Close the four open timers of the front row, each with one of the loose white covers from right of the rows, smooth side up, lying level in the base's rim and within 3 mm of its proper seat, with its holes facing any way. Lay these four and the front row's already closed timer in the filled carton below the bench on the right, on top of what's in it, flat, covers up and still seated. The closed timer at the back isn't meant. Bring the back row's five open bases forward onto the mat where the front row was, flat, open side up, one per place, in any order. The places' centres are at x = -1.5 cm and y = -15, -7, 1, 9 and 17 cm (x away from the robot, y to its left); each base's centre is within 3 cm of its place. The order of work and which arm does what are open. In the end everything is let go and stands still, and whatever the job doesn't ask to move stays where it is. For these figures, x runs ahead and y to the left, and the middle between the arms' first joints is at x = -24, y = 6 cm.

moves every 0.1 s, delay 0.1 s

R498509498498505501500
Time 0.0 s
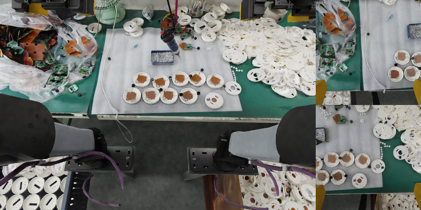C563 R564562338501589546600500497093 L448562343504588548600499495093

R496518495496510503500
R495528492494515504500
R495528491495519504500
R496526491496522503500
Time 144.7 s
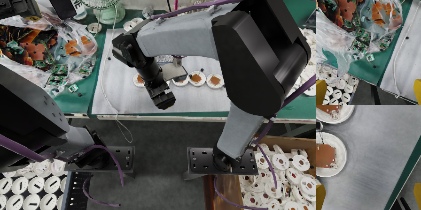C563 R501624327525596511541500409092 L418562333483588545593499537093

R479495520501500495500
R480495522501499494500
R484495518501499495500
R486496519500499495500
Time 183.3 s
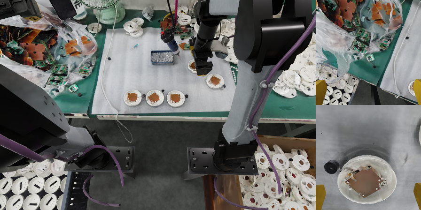C563 R540633363500600498511498401093 L418562333483588545593499537093

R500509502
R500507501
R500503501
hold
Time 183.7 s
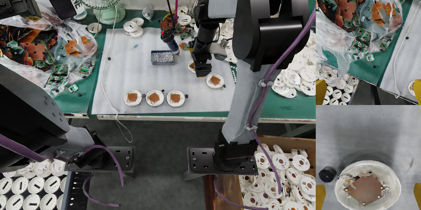C563 R540635363500600498511498401093 L418562333483588545593499537093

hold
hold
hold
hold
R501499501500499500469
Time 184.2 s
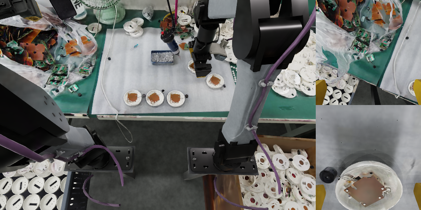C563 R540635363500600499511499401093 L418562333483588545593499537093

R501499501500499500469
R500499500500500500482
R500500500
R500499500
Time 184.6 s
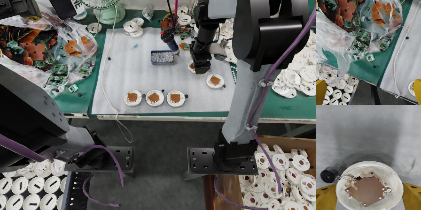C563 R540635363500600499511499401065 L418562333483588545593499537093

R501499500
R500491498500500500487
R500482495
R499472482
R498463470
R497463458
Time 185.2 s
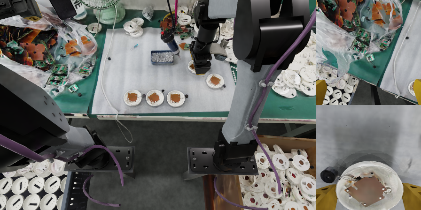C563 R540633360500600498511498401064 L418562333483588545593499537093

R495469452
R494480449
R492486448
R494488463
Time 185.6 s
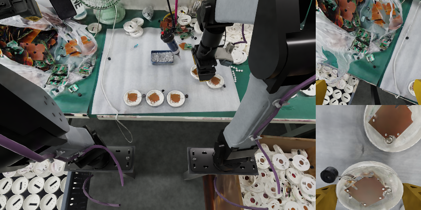C563 R540627347500600498512498401064 L418562333483588545593499537093

R494487466
R494487464
R494489464
R494493466
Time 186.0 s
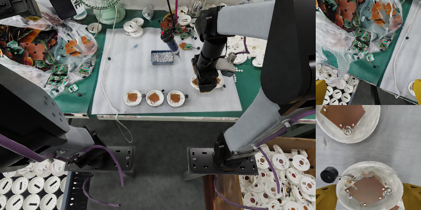C563 R538626334500600498512498401064 L418562333483588545593499537093

R495499469
R496503470
R496506483
R496508495504502501490
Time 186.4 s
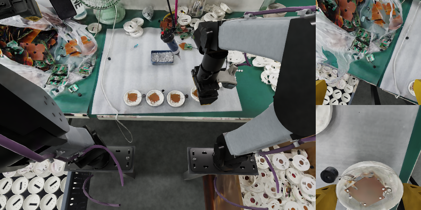C563 R538628324501600495512495401064 L418562333483588545593499537093

R496509501504501501490
R496508503505501501490
R495507503504501501490
R496506502503501500490
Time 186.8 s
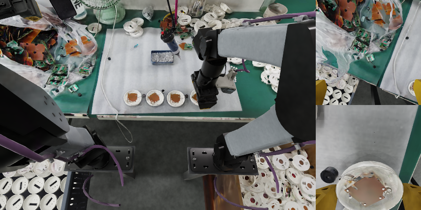C563 R538631323501600496512496401064 L418562333483588545593499537093

R496506503
R497507502
R497509501
R497507501
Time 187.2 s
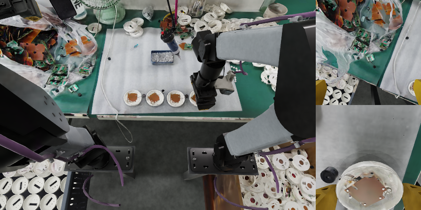C563 R537633324500600497511497401064 L418562333483588545593499537093

R497504501
R498502501
R498500500
hold
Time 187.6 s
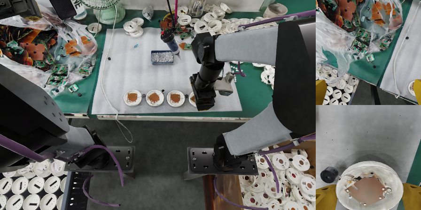C563 R537635324500600498511498401064 L418562333483588545593499537093

hold
hold
hold
hold
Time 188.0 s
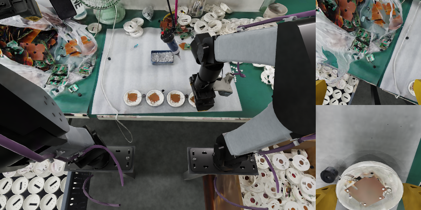C563 R537635323500600498511498401064 L418562333483588545593499537093

hold
hold
hold
hold
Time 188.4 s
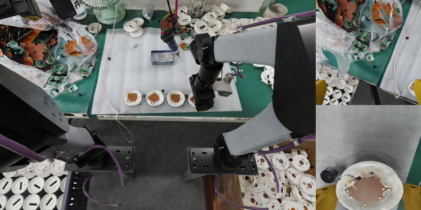C563 R537635323501600498511498401064 L418562333483588545593499537093

hold
R500499501501500501530
R500499501501500501530
R500499501501499501521
hold
